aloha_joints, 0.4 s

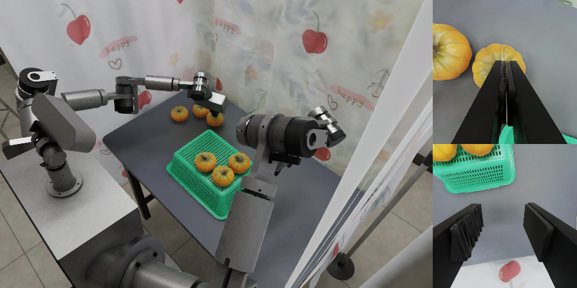R joints 42 85 71 68 45 61 -98, 499 -187 236, 4 21 -98, 99 -15 1, 47. L joints 15 77 -38 -52 -42 81 -72, 632 265 76, 36 11 -93, 34 -94 2, 2. Camera -75 -477 1065, 45 47 -76, 72 -69 0
[0.260, 1.350, -0.655, -0.901, -0.733, 1.419, -1.261, 0.02, 0.737, 1.480, 1.243, 1.194, 0.785, 1.073, -1.710, 0.65]

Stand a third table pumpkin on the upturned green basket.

[0.229, 1.341, -0.664, -0.911, -0.753, 1.473, -1.256, 0.00, 0.737, 1.480, 1.243, 1.194, 0.785, 1.073, -1.710, 0.64]
